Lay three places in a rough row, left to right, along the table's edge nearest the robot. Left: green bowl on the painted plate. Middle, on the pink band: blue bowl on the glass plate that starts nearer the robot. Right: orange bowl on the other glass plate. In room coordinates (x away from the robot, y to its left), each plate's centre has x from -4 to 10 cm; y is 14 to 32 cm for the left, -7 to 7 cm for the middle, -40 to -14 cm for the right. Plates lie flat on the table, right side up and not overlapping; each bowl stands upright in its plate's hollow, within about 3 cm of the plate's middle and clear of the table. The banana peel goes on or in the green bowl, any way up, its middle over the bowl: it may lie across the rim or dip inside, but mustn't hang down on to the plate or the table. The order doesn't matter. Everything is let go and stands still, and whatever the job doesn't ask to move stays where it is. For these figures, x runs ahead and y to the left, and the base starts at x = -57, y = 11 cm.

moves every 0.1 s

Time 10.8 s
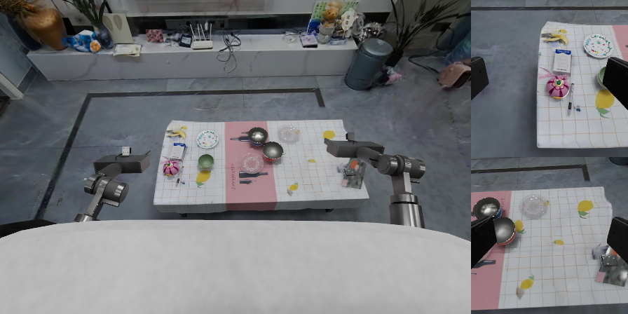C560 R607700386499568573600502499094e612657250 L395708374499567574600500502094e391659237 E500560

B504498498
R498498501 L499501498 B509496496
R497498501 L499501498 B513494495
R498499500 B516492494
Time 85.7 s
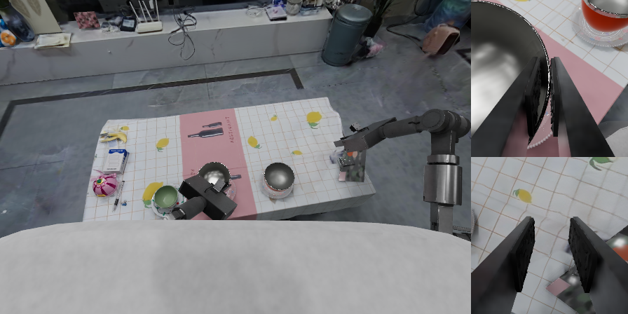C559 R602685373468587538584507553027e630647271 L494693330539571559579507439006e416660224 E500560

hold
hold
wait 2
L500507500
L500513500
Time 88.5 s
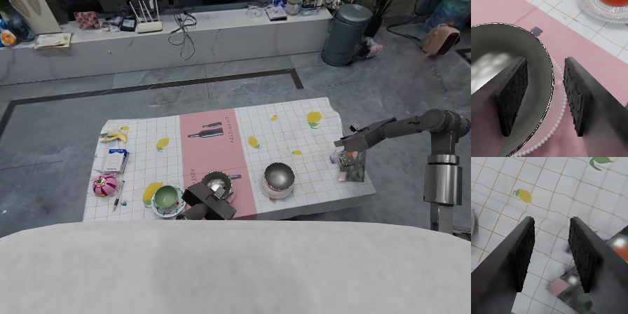C559 R602685373468587538584507553027e630647271 L493706330539571559579507439028e410660225 E500560

L500486500
L500487500
L500487500
L501492500
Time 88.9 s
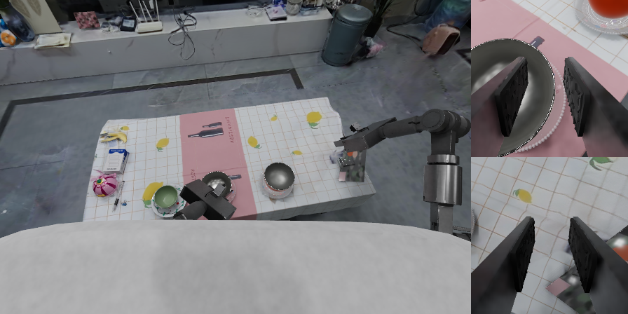C559 R602685373468587538584507553027e630647271 L493701330539571559579507439028e411660225 E500560

L501492500
L500488500
L500486500
L500487500
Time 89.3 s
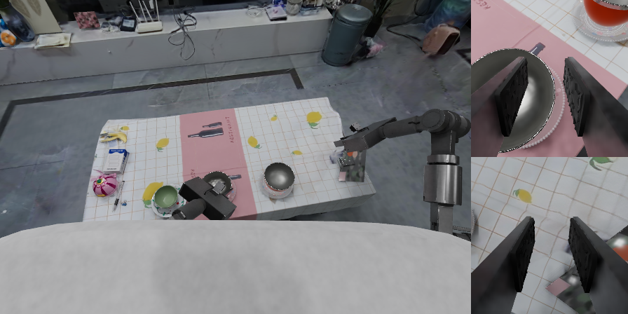C559 R602685373468587538584507553027e630647271 L493696330539571559579507439028e412660226 E500560

L500487500
L500486500
L501486500
L501492501
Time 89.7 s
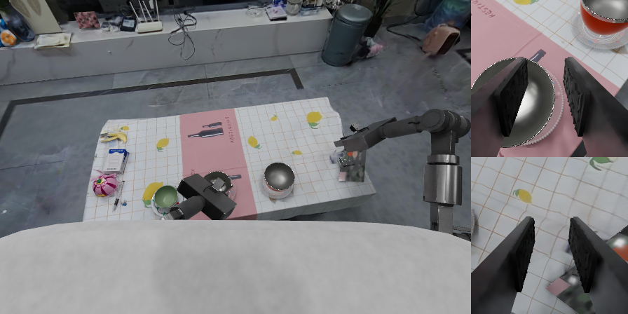C559 R602685373468587538584507553027e630647271 L493690330539571559579507439028e414660227 E500560

L500492501
L500488500
L500486500
L500486500
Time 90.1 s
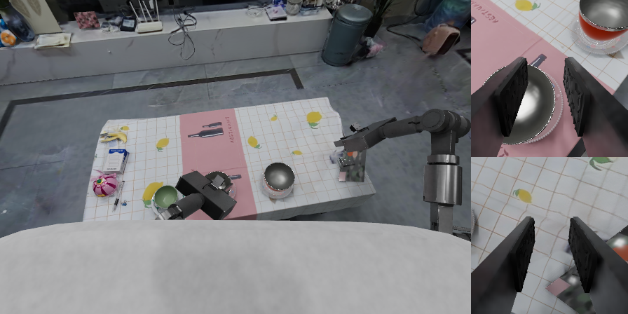C559 R602685373468587538584507553027e630647271 L493685330539571559579507439028e415660228 E500560

L500487500
L500487500
L500486500
L500491500
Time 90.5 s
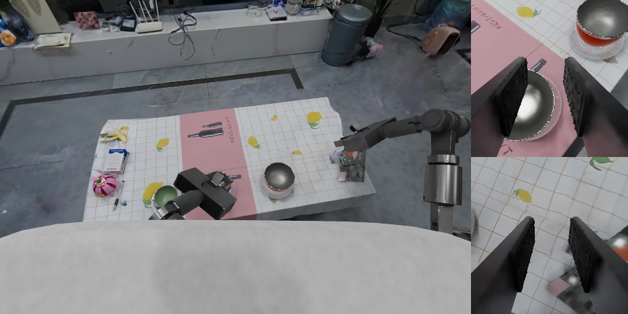C559 R602685373468587538584507553027e630647271 L494680330539571559579507439028e418660230 E500560

L500492501500500500517
L500488500500500500517
L501490500
L500496501
